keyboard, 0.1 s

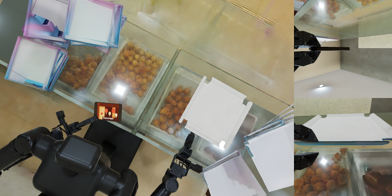R 290 1301 -181, 41 58 70, -29 81 -51, 25. L -297 1200 -65, 91 -1 41, -1 -100 0, 10. Camera 1325, 0 100 4, 100 0 0

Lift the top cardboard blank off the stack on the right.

R> f1 x1 L> r1 x10
